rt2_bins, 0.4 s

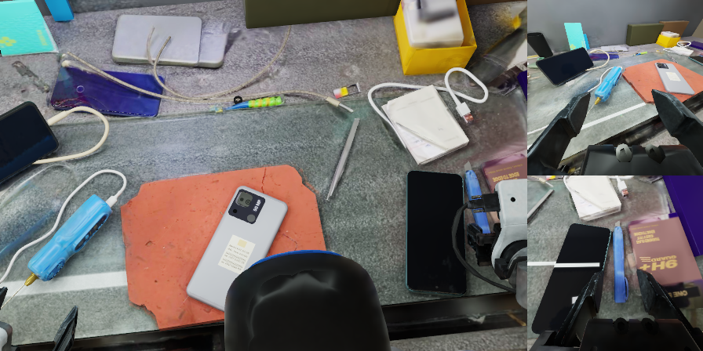R 229 -283 27, 67 -3 -74, -3 -100 1, 44. L 165 282 97, 89 -37 -27, -38 -93 1, 82. Camera -68 46 882, 42 -5 -90, -11 -99 0

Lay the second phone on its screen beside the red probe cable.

0 128 176 134 129 113 95 1 128 128 128 128 128 128 0
